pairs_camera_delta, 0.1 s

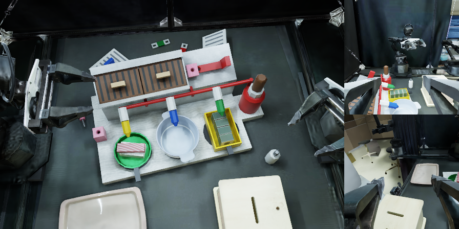R 247 42 527, -88 44 -18, -46 -71 53, 63. L -164 -42 571, 100 -6 -3, 4 90 -43, 63. Camera 805, -2 -42 -91

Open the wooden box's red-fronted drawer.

R: position x=+18 y=+27 z=-11 rotation rx=-1.2 ry=-1.5 rz=-7.5 grip=-17 | L: rotation rx=+0.1 ry=+0.0 rz=+0.0
